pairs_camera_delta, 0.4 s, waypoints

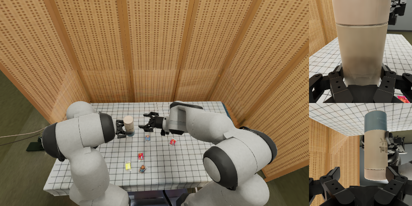R -82 116 981, -93 -6 36, -29 72 -63, 85. L -171 176 1033, 93 2 37, 23 74 -63, 60. Camera 1080, 3 -65 -76

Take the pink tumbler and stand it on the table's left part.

R: position x=+18 y=-14 z=-25 rotation rx=-0.2 ry=+0.0 rz=-0.4 grip=-1 | L: position x=-98 y=+34 z=-15 rotation rx=+0.0 ry=+0.4 rz=+0.2 grip=-40
